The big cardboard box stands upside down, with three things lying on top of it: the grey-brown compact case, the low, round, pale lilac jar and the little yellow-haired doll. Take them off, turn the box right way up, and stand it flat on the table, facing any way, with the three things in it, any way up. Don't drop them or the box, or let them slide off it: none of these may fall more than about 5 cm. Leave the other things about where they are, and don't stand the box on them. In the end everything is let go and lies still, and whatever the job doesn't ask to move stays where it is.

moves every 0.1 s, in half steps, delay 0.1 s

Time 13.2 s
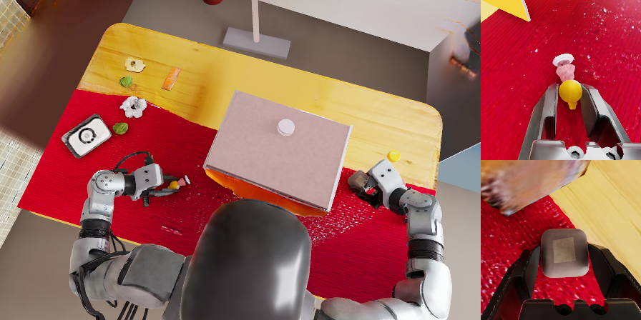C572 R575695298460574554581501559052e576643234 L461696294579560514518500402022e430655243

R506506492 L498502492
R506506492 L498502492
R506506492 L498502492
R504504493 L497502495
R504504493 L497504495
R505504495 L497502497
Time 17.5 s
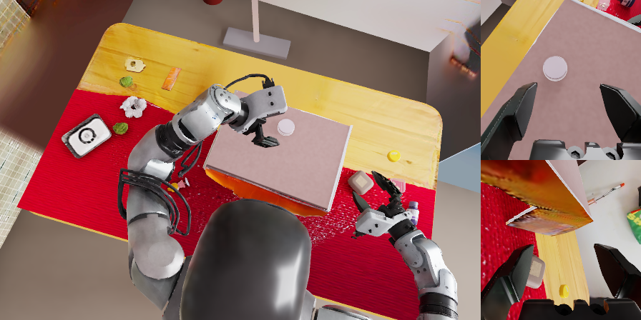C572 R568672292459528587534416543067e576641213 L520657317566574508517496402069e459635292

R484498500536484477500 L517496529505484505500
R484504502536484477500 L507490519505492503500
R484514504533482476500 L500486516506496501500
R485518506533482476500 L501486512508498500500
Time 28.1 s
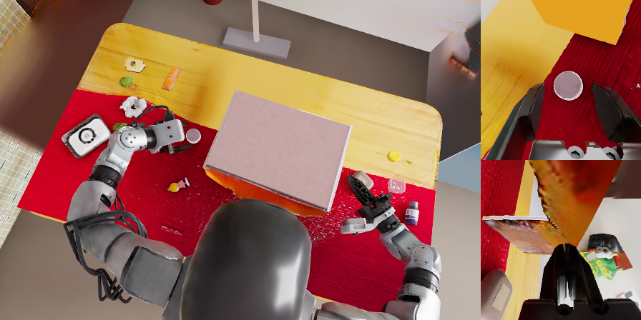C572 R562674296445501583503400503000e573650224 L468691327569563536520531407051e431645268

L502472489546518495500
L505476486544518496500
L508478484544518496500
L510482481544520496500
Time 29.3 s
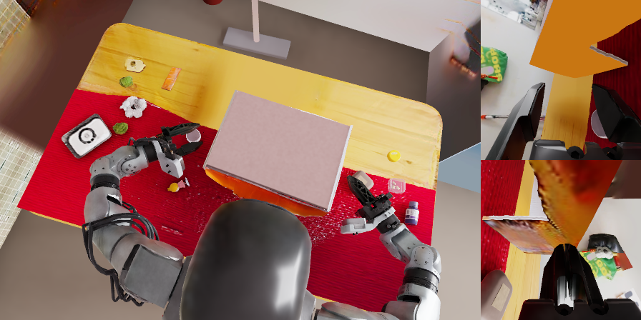C572 R562674296445501583503400503000e573650224 L477679324588518543502591458051e436652269

L519500492535520502500
L521498495537518500500
L519502495533518500500
L516502496529514501500
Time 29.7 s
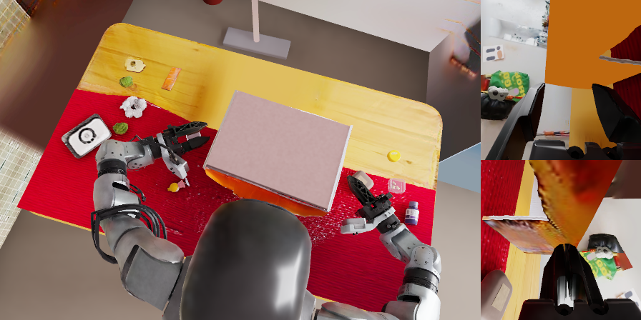C572 R562674296445501583503400503000e573650224 L482675324593506536501598482051e440650275

L509508496519510504500
L507506496515508501500
L505502497508506500500
L499508496
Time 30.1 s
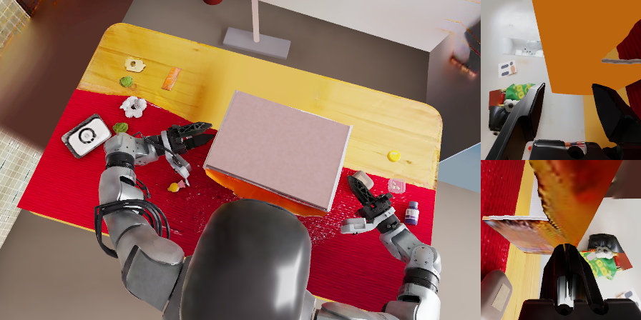C572 R562674296445501583503400503000e573650224 L484674324595501530500600495051e442650277

L495508497
L495506497
L496506499
L498504499
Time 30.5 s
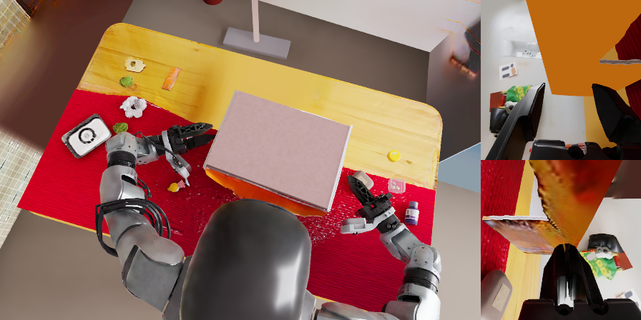C572 R562674296445501583503400503000e573650224 L484675324596501530500600496051e442649278

L496504499
L498504499
L498504499
L498504499
L498504499
L498504499
L498504499
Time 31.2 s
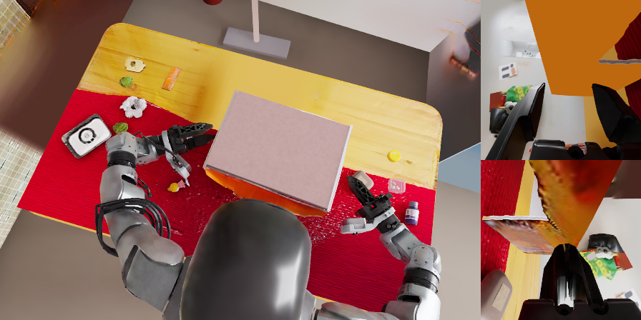C572 R562674296445501583503400503000e573650224 L484675324596502530500600496051e443649278

hold
hold
hold
hold
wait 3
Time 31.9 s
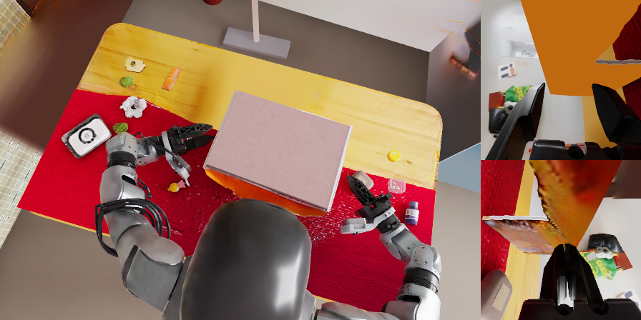C572 R562674296445501583503400503000e573650224 L484676324595502530499600495051e442650278

R498502500 L498498500500498500460
R496502501 L498498500500498500460
R496502501 L500496500500500500462
R494502501 L502494501502500500481
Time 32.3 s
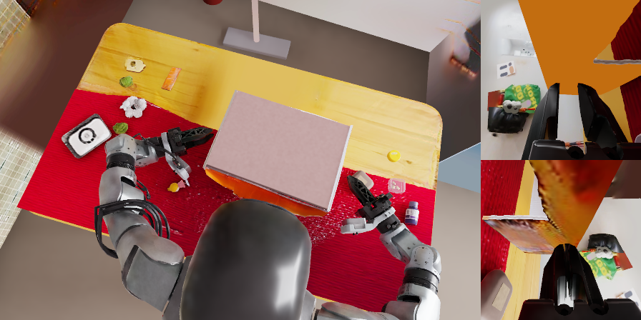C572 R562674296445501583503400503000e573650224 L484676323595502531499600495011e442650277

R486500503 L510496498500502500500
R479500507500496500500 L518496496501504498500
R474496510 L525494492501506498500
R472496511502494500500 L528496489501506498500
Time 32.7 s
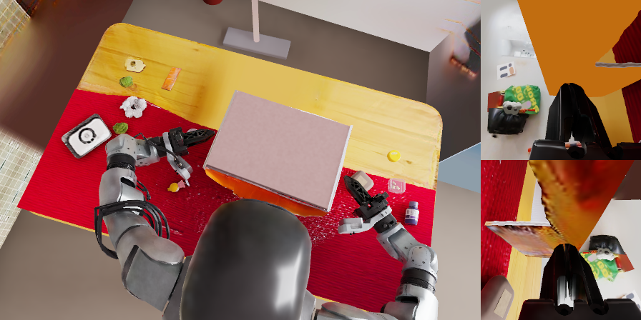C572 R560675297444502583502400504000e572650224 L485676323595503530499600495000e442650276

R470496511 L531494491
R470498511 L531492493
R472498511 L527492494
R469496507501494504500 L529492491
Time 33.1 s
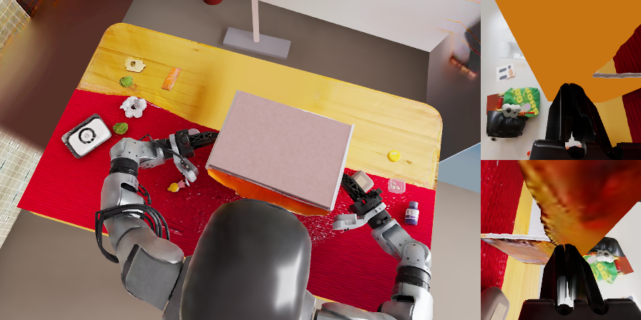C572 R557675299445502583500400503000e572651224 L489676322595503530498600495000e441652274

R468482503496492507500 L526480488495508497500
R467470500492490510500 L525468486491510498500
R464460496487488513500 L523458482483512498500
R464452496487486515500 L521450483481510496500
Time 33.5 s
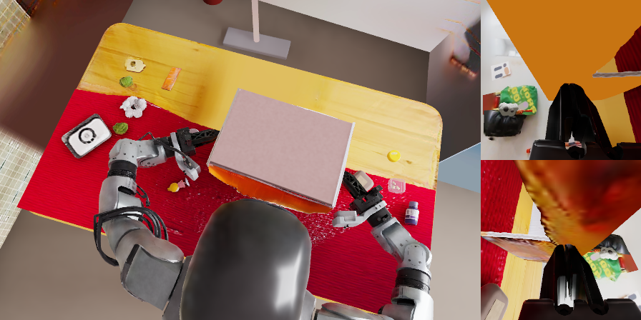C572 R558674300447507585500400508000e572651222 L489675323594508532494600493000e440652273

R464452496486484518500 L520450481478512495500e484482500
R466454496484484518500 L522450478478512495500e482478500
R466454496482486519500 L524458478475512498500
R470454497482488519500 L522456480474510496500
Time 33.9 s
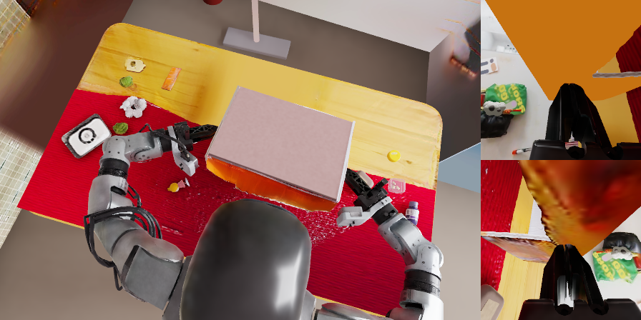C572 R557669300445515582505402521000e574648221 L489670323594516530490597479000e437649272

R466454496476486522500 L519458477469512499500
R468454495472484523500 L521456475465512500500
R470452493469484524500 L519456475461512499500
R469456491467484526500 L520458473458512497500
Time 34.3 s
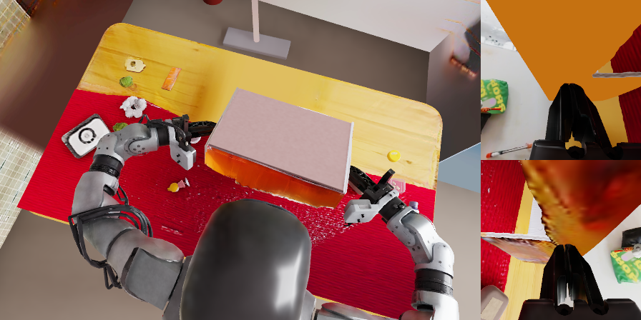C572 R557664299442525578512409539000e577642221 L488665322593527526485591461000e433643272

R466458487466486529500 L520462471456512498500
R468460487466486529500 L517464469457510500500
R468464485466484529500 L517468467457510500500
R468466485468484528500 L515470466457510500500
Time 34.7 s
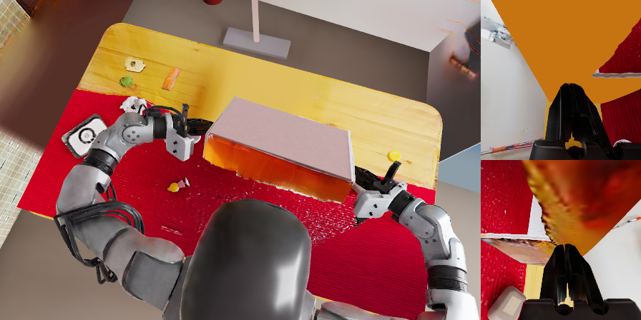C572 R557661298437537568521424561000e580636223 L488661320591538517480576438000e431636272

R467472483468486528500 L516474463456510498500
R469474481467486526500 L516476461456510496500
R468476479467486526500 L516480461458510495500
R468478477468486528500 L515482459458510497500
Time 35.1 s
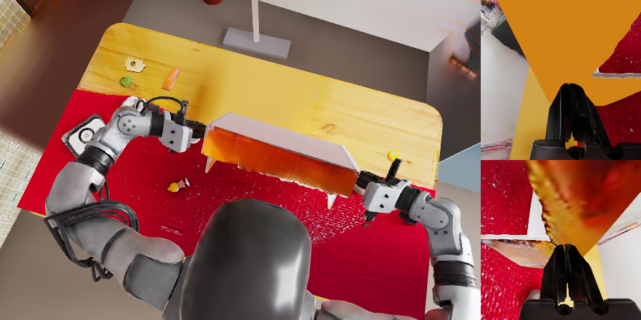C572 R555660294430545556528445579000e581632224 L486660315589545505477554419000e429631272

R466482477468488528500 L513486458458510497500
R465484475468488528500 L512486456458510497500
R467488475467488526500e499508506 L512490456458508495500
R467490475469488526500e497510507 L512492456458508495500
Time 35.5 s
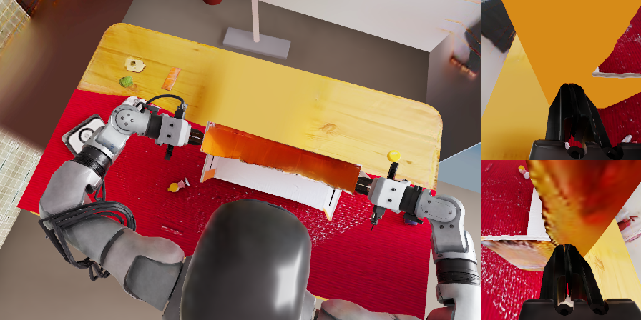C572 R554661289423548543532471590000e581630225 L484661310587549493476528407000e429628271

R470490476469490526500 L514494456460506495500
R469490474469490526500 L514498454458508495500
R469492474469490526500 L512498454458508495500
R470496476469492526500 L512498456460506495500
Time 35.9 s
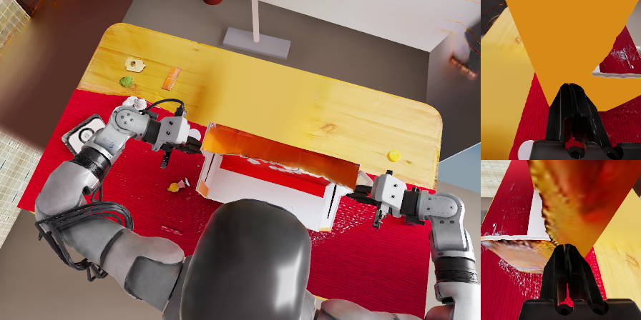C572 R552663284418548530533498594000e581630225 L483663304586549482478502402000e428626271

R473490488482492521500 L517492465473508492500
R473490490484494520500 L517492469475508491500
R473490492486494518500 L516492474477508491500
R473490492486492518500 L516492474478506493500
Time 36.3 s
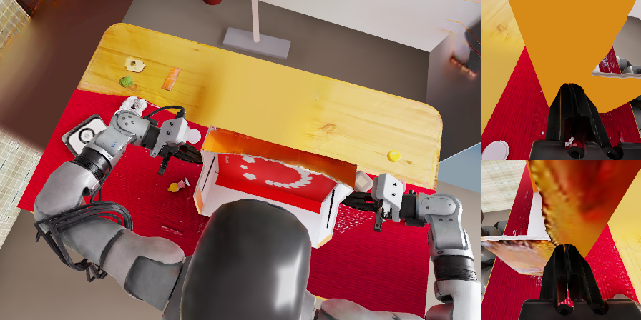C572 R551665280414546522533517593000e581630226 L482665299585546474479483404000e428626270

R474488496492492516500 L518488479484506492500
R476488495492492516500 L520488479484508492500
R476488495490494517500 L520488479482508492500
R477488497488494517500 L518488479479508490500
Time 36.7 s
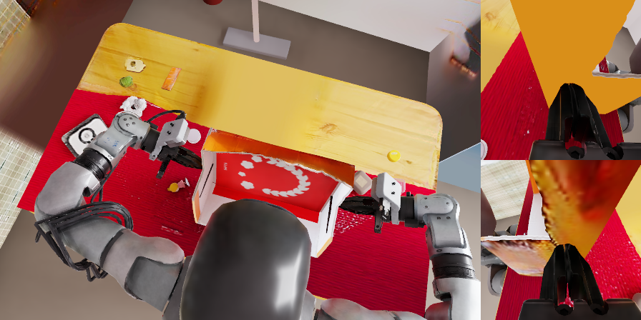C572 R551666278412544517532529590000e581630227 L481666297584545469481470406000e428626271

R474488496488494517500e500498516 L518488479479506490500
R475488500493494516500e500496516 L517486486486506491500
R476486502501492514500 L520484489493508489500
R477486505507492511500 L521484491499508488500
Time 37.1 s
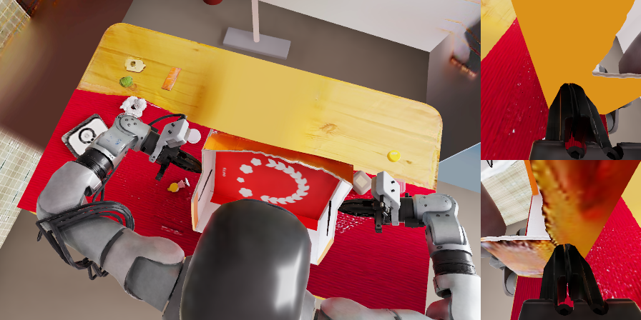C572 R550666276410543513532540586000e581629228 L481666295583543465483460410000e429627271

R477484507509492510500 L521484493503508487500
R477482507509492510500 L521484493503508487500
R477482507509492510500 L521484493503508487500
R477482507509492510500 L521484493503508487500
R477482507509492510500 L521484493503508487500
R477482507509492510500 L521484493503508487500
R477482507509492510500 L521484493503508487500
R477482507509492510500 L521484493503508487500
R477482507509492510500 L521484493503508487500
R477482507509492510500 L521484493503508487500
R478482509509492510500 L521484493501508487500
R478488511509492510500 L518490498501508487500
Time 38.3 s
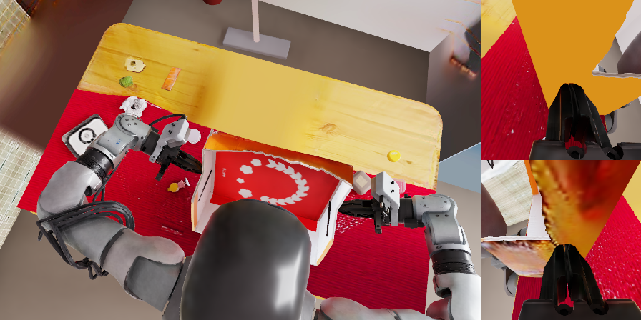C572 R550667276410542513531541586000e581629229 L481666295583542464483459410000e429627271

R480494513509492510500 L515496501503508487500
R480502519511492510500 L512504507504508489500
R480506521510492508500 L514508509504508491500
R485508530515492501500 L519510518511510493500
